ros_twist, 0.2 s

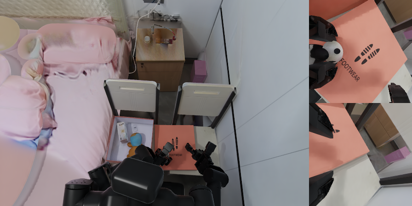R 358 -314 89, 63 11 -77, -29 -89 -36, 82. L 295 -119 56, 34 -25 -91, -59 -81 0, 47. Camera 59 -44 1442, 41 1 -91, 5 -100 1

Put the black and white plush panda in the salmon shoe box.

right_twist: {linear: {x: 0.000, y: 0.000, z: 0.000}, angular: {x: 0.00, y: 0.00, z: 0.00}}
right_gripper: {position: 0.082}
left_twist: {linear: {x: 0.002, y: -0.005, z: 0.006}, angular: {x: 0.00, y: 0.00, z: 0.00}}
left_gripper: {position: 0.002}
